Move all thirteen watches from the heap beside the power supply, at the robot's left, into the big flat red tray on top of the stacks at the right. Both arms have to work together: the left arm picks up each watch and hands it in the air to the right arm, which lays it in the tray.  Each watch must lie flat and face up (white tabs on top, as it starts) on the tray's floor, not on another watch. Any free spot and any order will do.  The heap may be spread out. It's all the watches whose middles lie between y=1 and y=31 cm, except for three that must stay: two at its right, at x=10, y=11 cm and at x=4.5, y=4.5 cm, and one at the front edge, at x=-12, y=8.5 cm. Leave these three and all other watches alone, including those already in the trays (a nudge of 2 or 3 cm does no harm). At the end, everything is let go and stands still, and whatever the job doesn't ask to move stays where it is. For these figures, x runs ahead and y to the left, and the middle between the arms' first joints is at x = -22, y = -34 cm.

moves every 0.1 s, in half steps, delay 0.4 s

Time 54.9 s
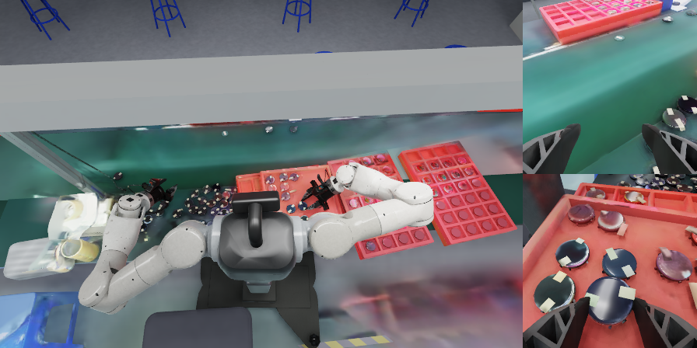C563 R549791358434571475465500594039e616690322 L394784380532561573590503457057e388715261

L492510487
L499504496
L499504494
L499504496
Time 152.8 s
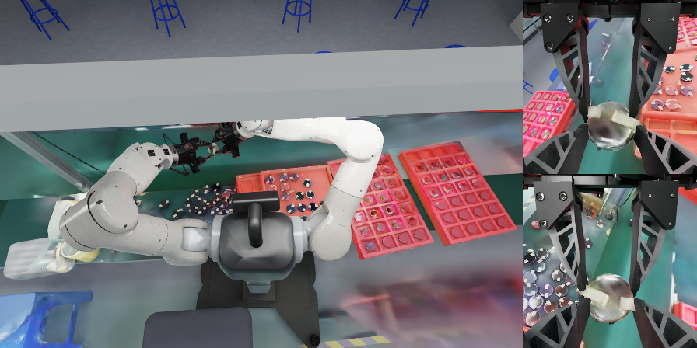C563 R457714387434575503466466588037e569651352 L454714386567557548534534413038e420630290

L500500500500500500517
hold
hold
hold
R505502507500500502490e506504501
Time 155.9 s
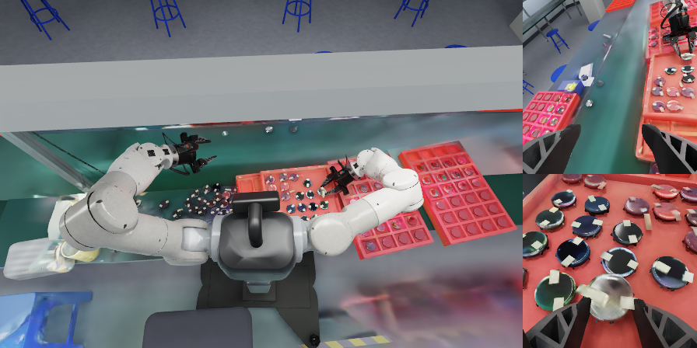C563 R573791376434571475465500594036e611691334 L454714387567555550536534413057e419631292

L420552614497440457500e434564580
L383584608491428456500e431578576
L348618586485420459500e432592566
L315654550478412464500e435602552
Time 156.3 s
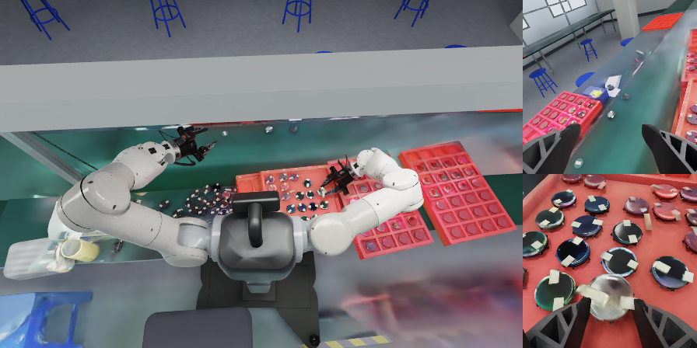C563 R573791376434571475465500594036e611691334 L450715405564538567562525426057e410636303

L295684502473406469500e439608537
L286708448468404474500e446610519
L290714394463406482500e453604504
L308702349458410487500e459594489
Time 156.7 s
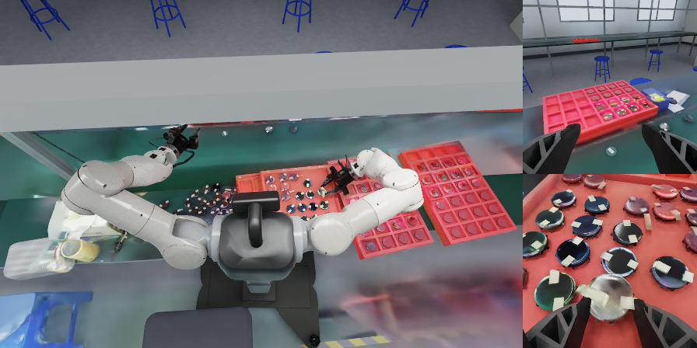C563 R573791376434571475465500594036e611691334 L418738426522531593598493479057e395656318

L335678319459416491500e467582478
L370648308462428496500e474568473
L402612322468442499500e482554473
L434574359476458500500e487536478
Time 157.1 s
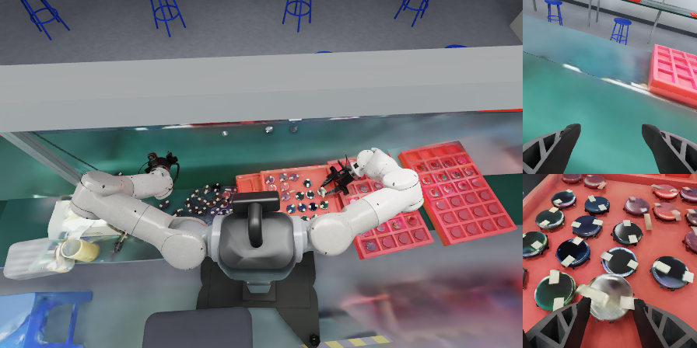C563 R573791376434571475465500594036e611691334 L374781407466555576585483550057e385676320

L463540415486474500500e492522487
L485516467494490501500e497510493
L495504495
hold
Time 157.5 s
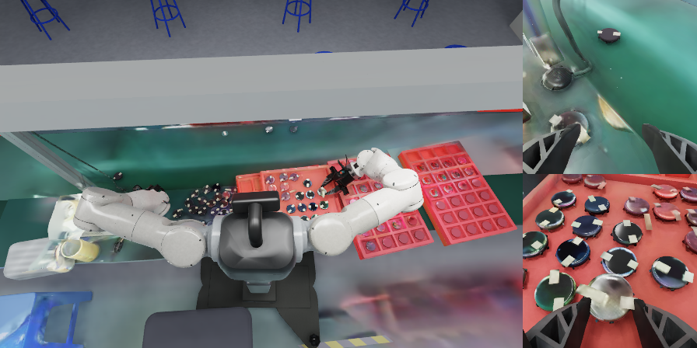C563 R573791376434571475465500594036e611691334 L354804374442569544558496582057e380687316

hold
hold
hold
hold
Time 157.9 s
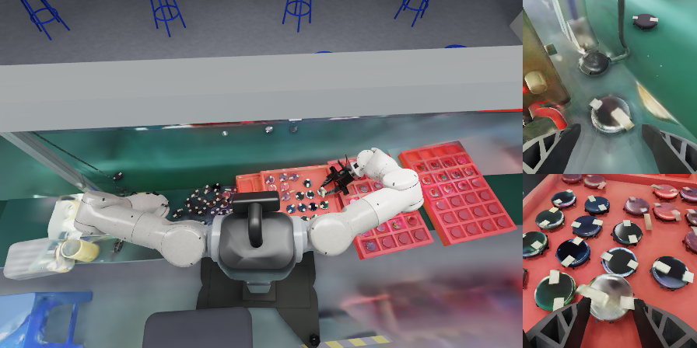C563 R573791376434571475465500594036e611691334 L351807367439571536551500586057e380689315

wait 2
R500504500 L499502504500484500494
R500510500 L497504506500468500494
R500514500 L497502516502464500500
R500514500 L496504512500464500500
R500512500 L496504513500464500500
R500512500 L496504513502466500500
R502508502 L496502510502480502500
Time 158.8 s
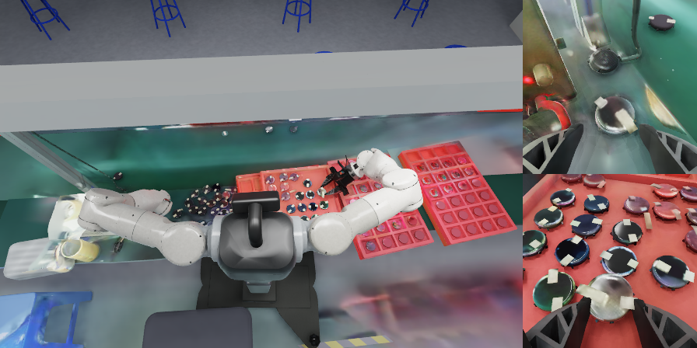C563 R573792376434571475465500594036e610692334 L350808367434571524534500594052e381692319

R502506502e503512494 L495504503500494502500
Re505514493 L496506501e495514491
L495506503e496514489
R502504498 L494508499
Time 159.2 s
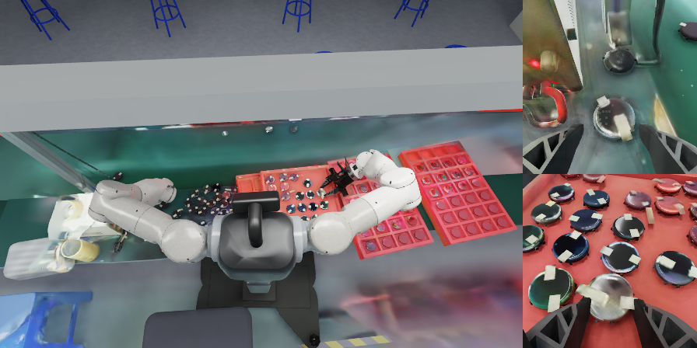C563 R573794376434571475465500594036e610693335 L350809369430571510513500599052e384695325

R502504498 L496508501
R502504500 L496508501
L497506504
R500504502 L495506503
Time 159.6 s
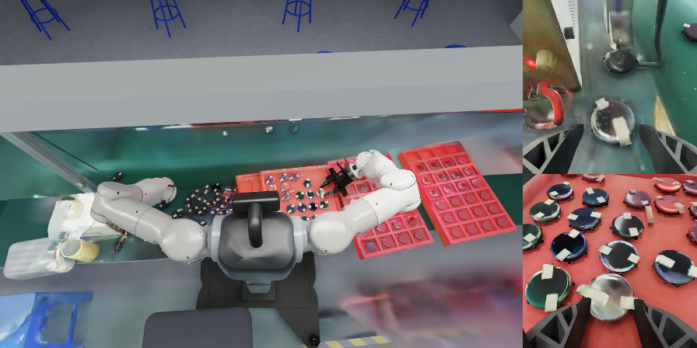C563 R573795376434571475465500594036e610694335 L349810369430571508512500599052e383697325

L497506506
R500502502 L495506503
R500502502e503510494 L497506504
Re503510494 L499504504
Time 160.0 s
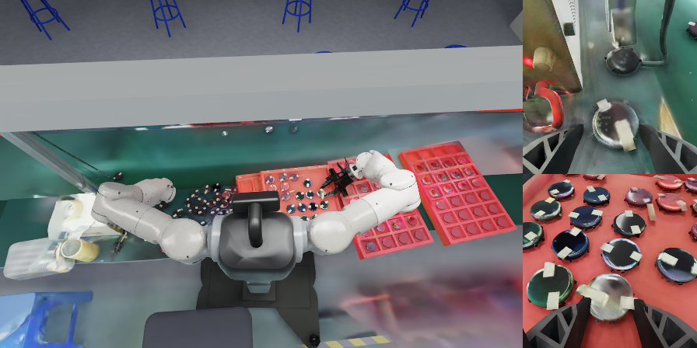C563 R573795376434571475465500594036e610695335 L348811369430571508511500599052e384698326

L501502504
hold
hold
hold
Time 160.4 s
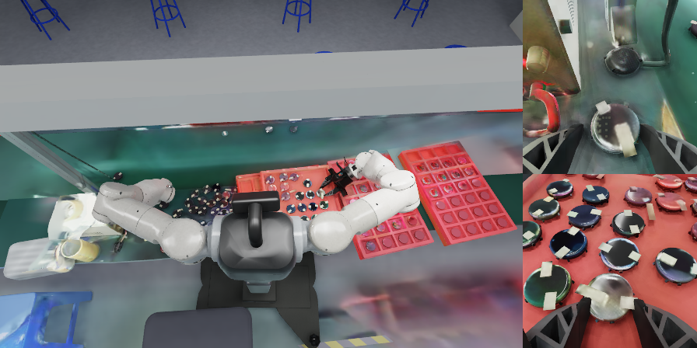C563 R573795376434571475465500594036e610695335 L347813369430571508511500599052e384699326

hold
hold
hold
hold
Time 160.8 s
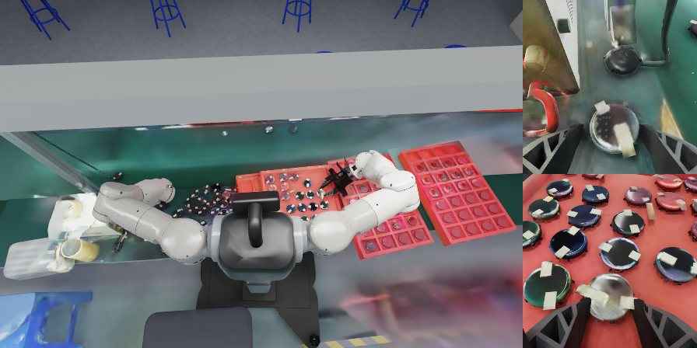C563 R573796376434571475465500594036e610696334 L347813370430571508511500599052e384699326

R502502498500500500517 L500500500500500500460
R502502498500500500517 L500500500500500500460
R500500500500500502515 L498500500500500500461
L498498500500500500462
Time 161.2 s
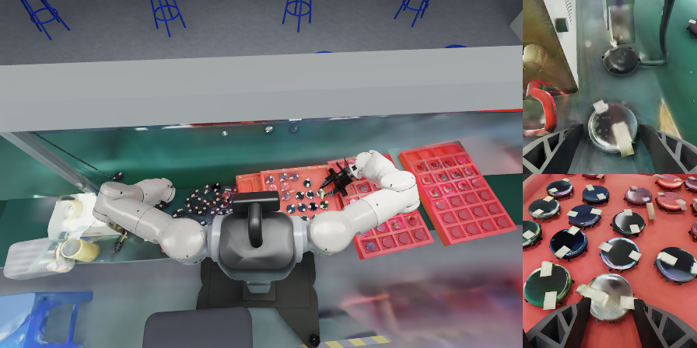C563 R573796376434571475465500594036e610696334 L347813370430571508512500599052e384699326

R500492500 L500488500500500500462
R498484500 L500478498
R500470502 L506454499
R501460504 L512436498
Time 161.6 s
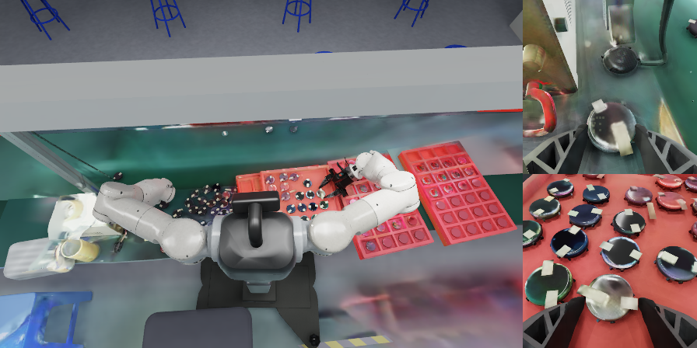C563 R573796376434571475465500594052e610696334 L347813370430571508512500599039e384698326

R487460506504500501500 L520438513502510500490
R470464507 L521448522502520502490
R450460508506500503500 L529454531501528504490
R438458510508500501500 L536456540501534504490
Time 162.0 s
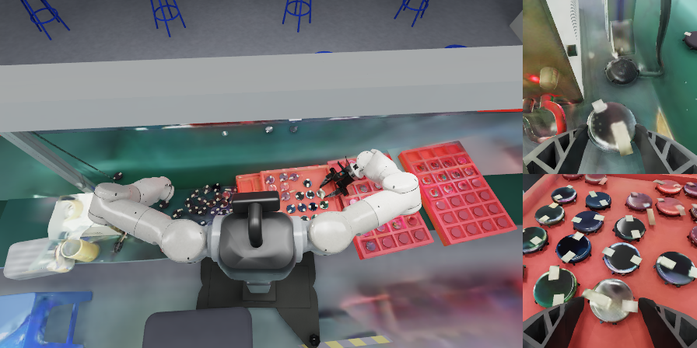C563 R574791376434571474465501594052e612694331 L347804370429570508512500599039e382694323

R431456511508500501500 L542458541501536504490
R431456511508498503500 L542456537503536507490
R433458511506498503500 L547456534503538507490
R436458510506500501500 L549458533501538504490
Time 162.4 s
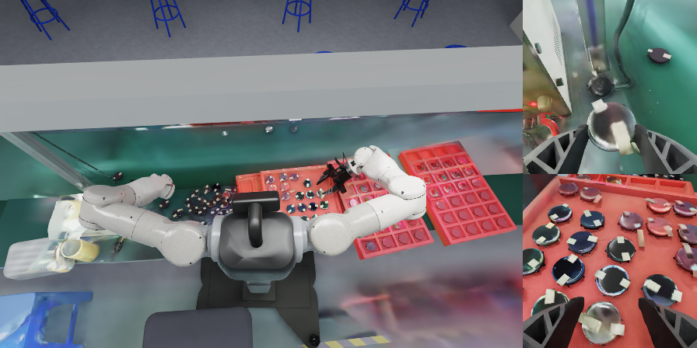C563 R567785377434572477465499594052e613692328 L351795375430568521528500596038e381688318

R435456512508500501500 L552458531501536504490
R433456511508498503500 L552456529503538507490
R433458511506498501500 L555454525503538507490
R434458509506498501500 L556456519501538506490
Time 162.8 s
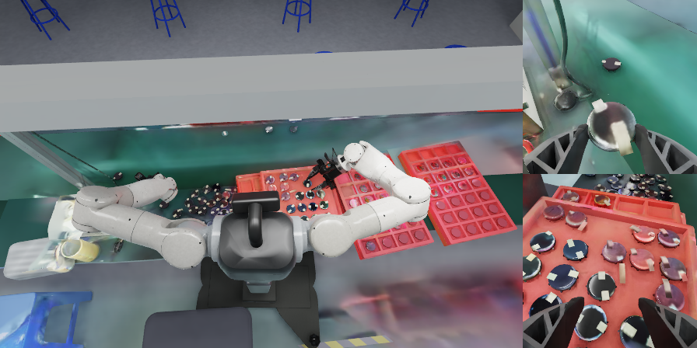C563 R554777379434573480465495594052e614691326 L360785383435564540553501585038e381682315

R434458509506498501500 L558454518501538506490
R435458512506500501500 L559456514501538506490e514454486
R435458512506500501500 L559456510503538507490e518452487
R436458510506498501500 L558456506503538507490
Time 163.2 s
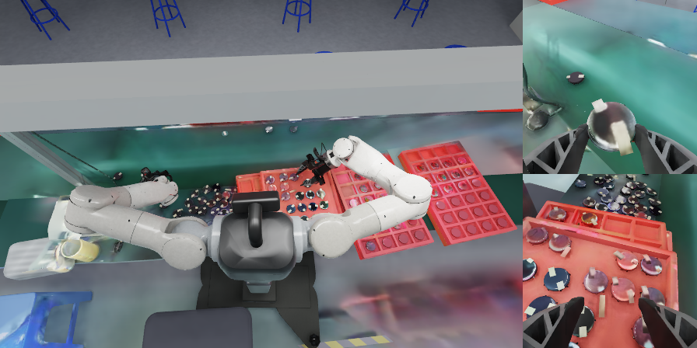C563 R540768381434573483465491593052e613688328 L371775390447560560577504564038e382673312

R434458509506498501500 L558454504501538506490
R434458509506498501500 L559454502501536506490
R434458507506498501500 L559456498503536507490
R436458510506498501500 L560456496503538507490
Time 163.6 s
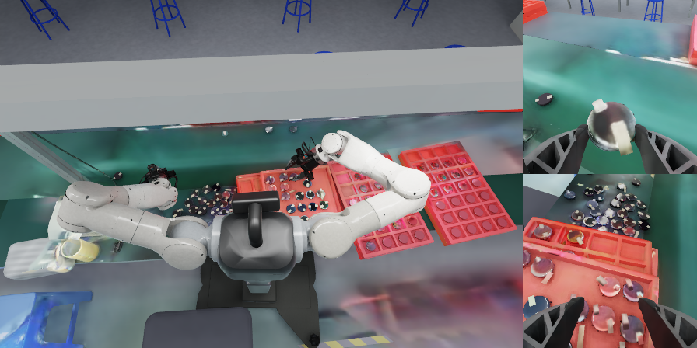C563 R527760384434574486466487593052e611684332 L383766392463557574591507541038e386663310

R436458510506498501500 L558456493501538506490
R436460508506500501500 L556454493501536508490
R434460507506500501500 L556456491501536508490
R434460505506498501500 L557456489503538507490
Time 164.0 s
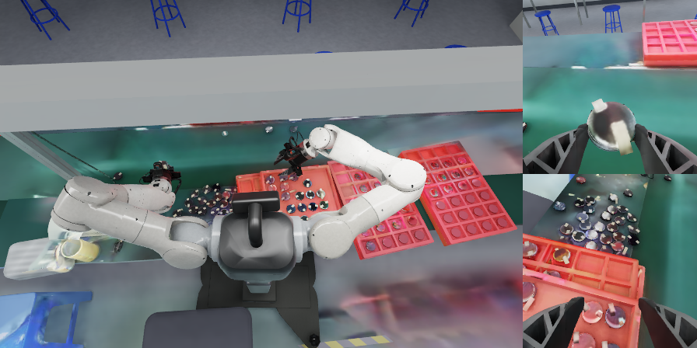C563 R516753385434575489466484593052e607680336 L394758392479554581598511518038e392653307

R434458505506498501500 L555456489503538507490
R436458508506498501500 L555456489503536507490
R436458508506500501500 L555454489503536507490
R436458508506500501500 L555454489503536507490
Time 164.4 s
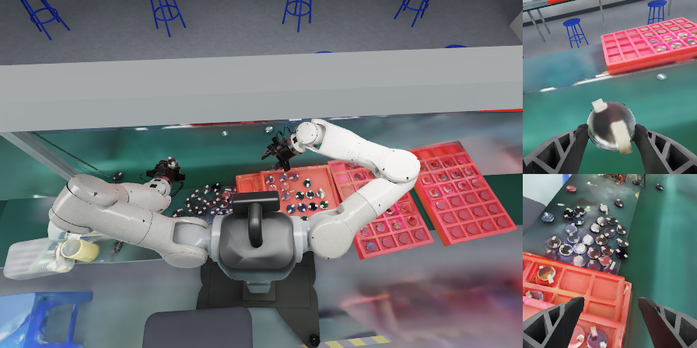C563 R503745387434575492466480592052e602676342 L406749391500553585598517490038e400643303

R436458506506498501500 L555454489503536507490
R436458506508500501500 L555456489503538507490
R435458503508500501500 L554454491503538509490
R433458501 L552452492503536509490
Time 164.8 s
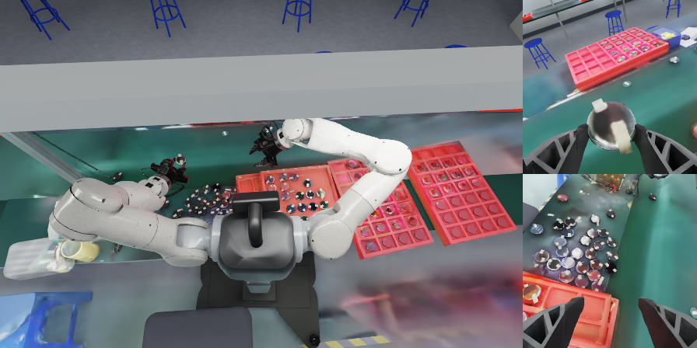C563 R490737389434575495466477591052e595671348 L417740389520552583591521464038e407637297

R433458501506500501500 L554452493503536509490
R435458501506500501500 L554452495505538507490
R436458495506500501500 L553452499505538507490
R436458495506500501500 L553452501505538509490e513494494
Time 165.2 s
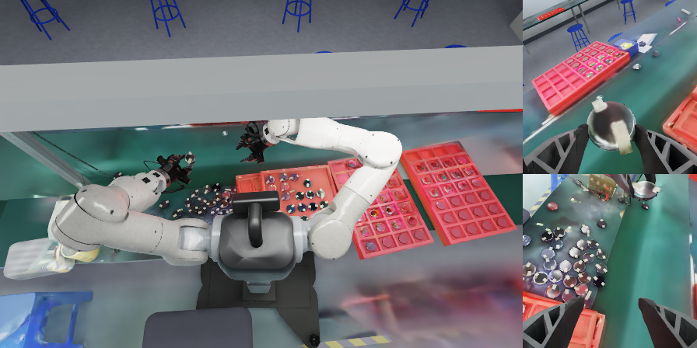C563 R477729389434575498466473590052e586666352 L429732386540553575576526441038e413633292

R442462492506498501500 L546456504505538509490e507496505
R449466491506500501500 L542462505503536507490
R461474491 L531474507501526504490
R471480493 L523480508502516502490
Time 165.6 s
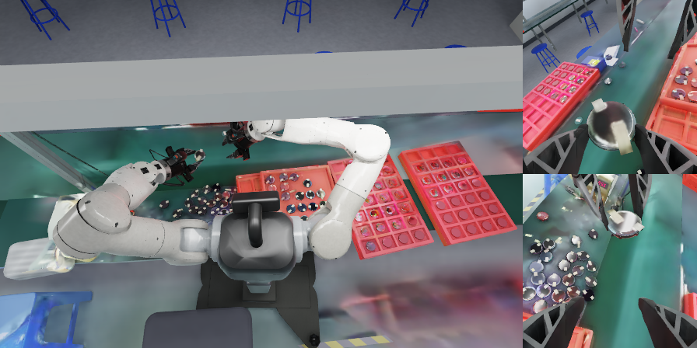C563 R464722389434575501466469589052e577661356 L441722384557555562556530423038e416632288

R482488497 L513488506502506500490
R486490498 L508494503
R492494499 L504498501
R496496499 L504498501
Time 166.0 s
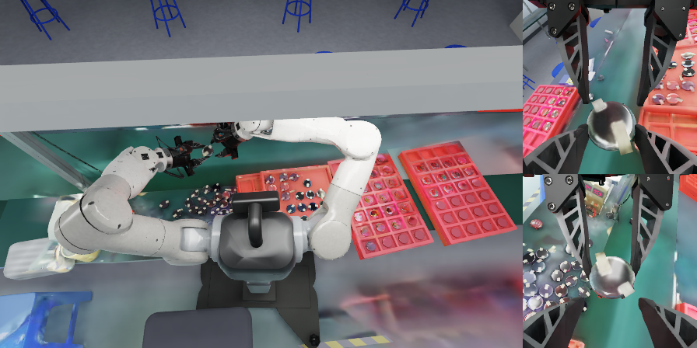C563 R455716387434575503466467588052e570658357 L449716385566557549536534413038e417632290

hold
hold
hold
hold
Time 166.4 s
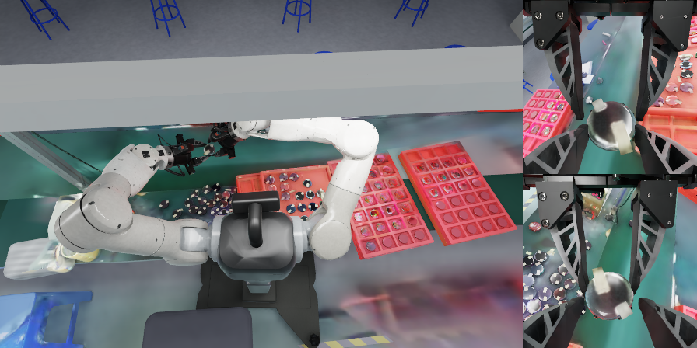C563 R453715387434575503466466588052e568657357 L450715385567556548534534412038e416632290

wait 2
R498500500502500500460
R498500500502500500460
R498502498500498500462
R500500498500500500464
R500500498500500500464
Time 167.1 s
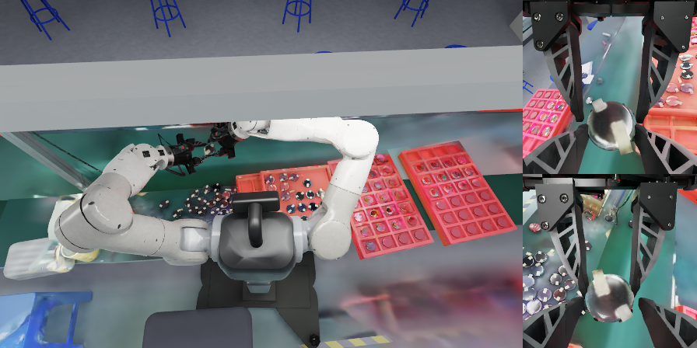C563 R453714387434575503466466588045e568657357 L450715386567556548534534413038e416632290

R500502498500500500464
hold
hold
L500500498500500500520
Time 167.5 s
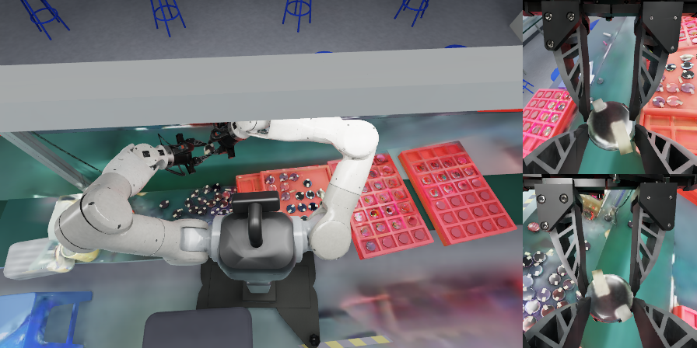C563 R453714387434575504466466588037e568657357 L450715386567556549535534413038e416632290

L500500498500500500520
L500500500500500500518
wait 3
R503500509e502502500
R512504524495500505490e510512504
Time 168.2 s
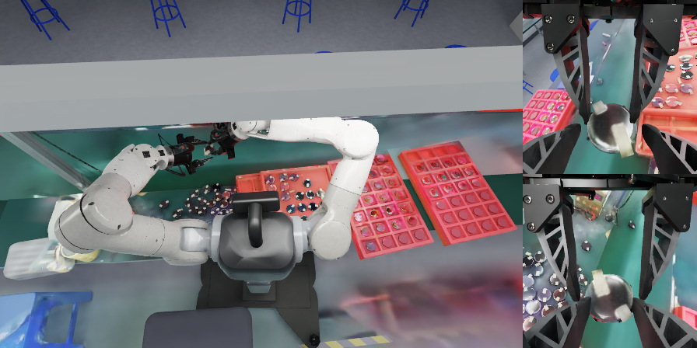C563 R453715386434575503466466588037e568657357 L451715385567556548534534413057e417632290

R529512545490502511490e523524506
R553528572486506512490e535536508
R575544583484504513490e541548509
R602564594482506513490e550558506
R632586595482506511490e555564501
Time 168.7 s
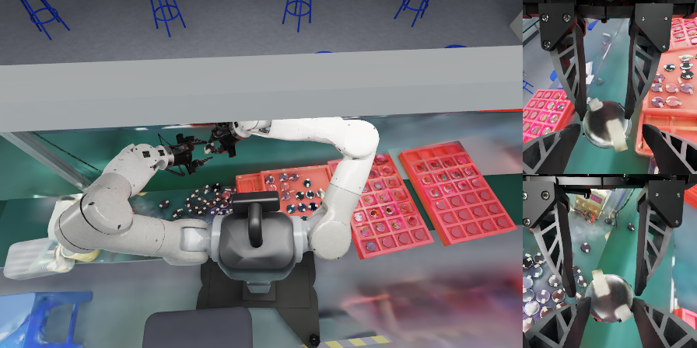C563 R454715389432573502466466588037e570659357 L450715385567556548534534413057e417632290

R660610585484506510490e558568495
R684634565485506506490e559570487
R705652536486504500490e558570481
R718662504485502493490e557568475
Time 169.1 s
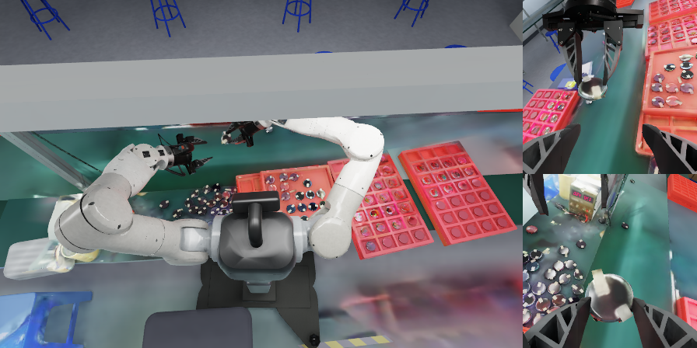C563 R474726408424565494471474592037e580670358 L450715385567556548534534413057e417632290

R726662473486500489490e554562468
R720654443486498488490e548556465
R708640419485498483490e543548462
R685618409485496483490e536538465
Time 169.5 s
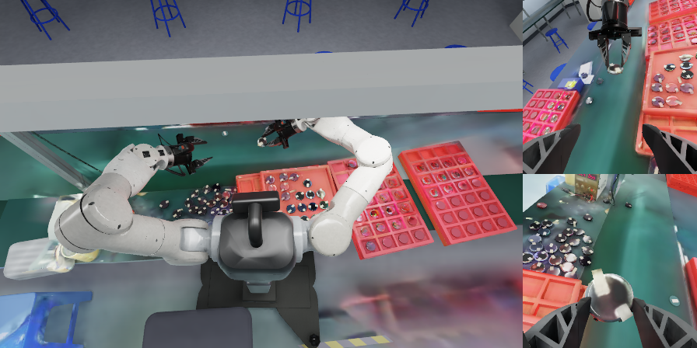C563 R509750416422562490472480594037e590682356 L450715385567556548534534413057e417632290

R652590412486494486490e527530470
R616564426490496488490e520522477
R569536453493498493490e513512484
R528514480e505506495
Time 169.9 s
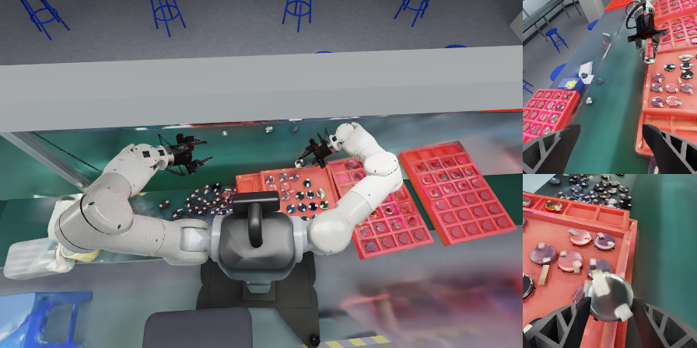C563 R551779403429568482468492594037e600693349 L450715385567556548534534413057e417632290

R505502497
hold
hold
hold
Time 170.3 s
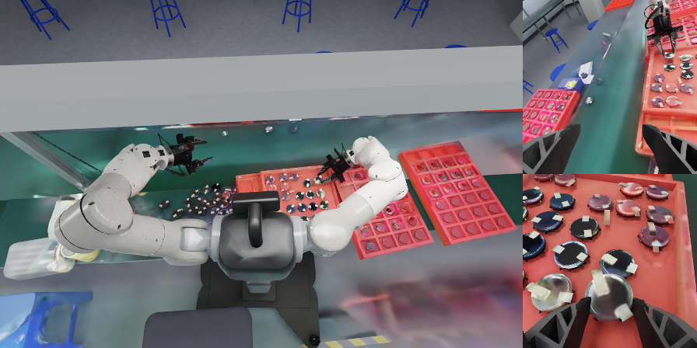C563 R571790391434571475465500594037e603697344 L450715385567556548534534413057e417632290

R502504498
R502506498
R500510500
R498510502
R498510502
R500508502
R498508502
